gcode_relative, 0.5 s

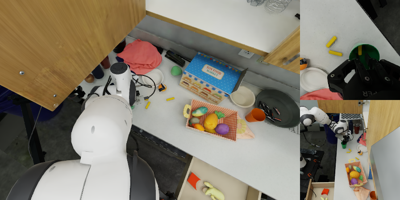R 469 367 256, -1 0 -100, -82 57 1, 24. Camera 279 62 1053, 31 24 -92, 61 -79 0

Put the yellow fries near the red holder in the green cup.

G91 G1 X24.3 Y-28.9 Z28.0 A0.1 B-0.2 C-14.8 S30.0
